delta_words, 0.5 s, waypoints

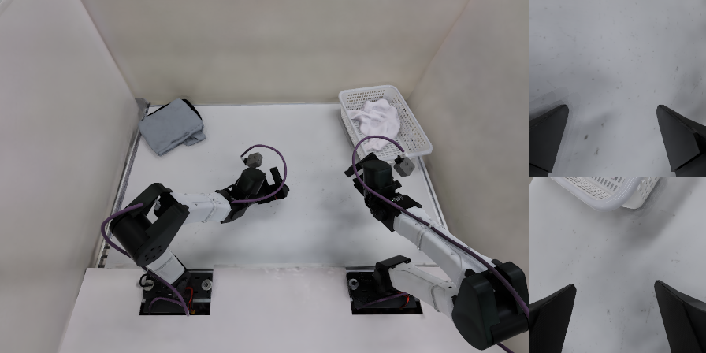R 311 740 427, 27 53 80, 69 48 -55, 82. L 30 808 410, 47 58 66, 81 -58 -8, 94. Camera 857, 0 87 50, 100 0 0

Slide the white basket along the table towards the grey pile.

R right 106 up 40 away 33 tipnear 9 cw 33 tipright 2 close 8
